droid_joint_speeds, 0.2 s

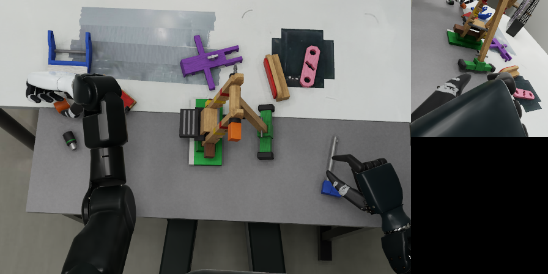R joints -27 -71 74 -29 3 15 -52, 355 -221 124, 48 80 -35, 83 -29 48, 23, tips -12 73 196, -5 114 195, -15 81 136, -37 91 130, -58 103 126. L joints -50 6 22 34 143 5 -67, 501 379 22, -17 22 -96, 74 67 2, 34, tips 17 54 191, 26 141 188, 33 95 136, 54 101 128, 77 112 122. Camera 129 26 1140, 26 1 -96, 3 -100 0

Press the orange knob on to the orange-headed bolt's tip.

[0.00, 0.00, 0.00, 0.00, 0.00, 0.00, 0.00, 0.69, 0.000, 0.000, 0.000, 0.000, 0.000, 0.000, 0.000, 0.000, 0.000, 0.000, 0.000, 0.000, 0.000, 0.000, 0.000, 0.01, -0.02, 0.10, 0.03, 0.06, -0.01, 0.09, 0.57, 0.000, 0.000, 0.000, 0.000, 0.000, 0.000, 0.000, 0.000, 0.000, 0.000, 0.000, 0.000, 0.000, 0.000, 0.000]
